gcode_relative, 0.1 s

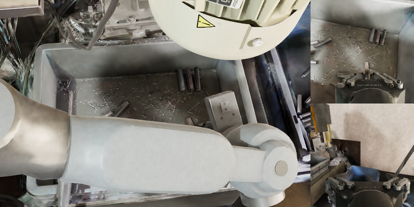R 304 -452 290, 88 38 -28, 39 -92 0, 102. L 469 112 17, 53 17 -83, 30 -95 0, 11. Camera 159 194 730, 46 -1 -89, -2 -100 0

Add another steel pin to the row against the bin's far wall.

T2 G91 G1 X0.3 Y0.1 Z8.7 A0.0 B0.0 C0.0 S0.0
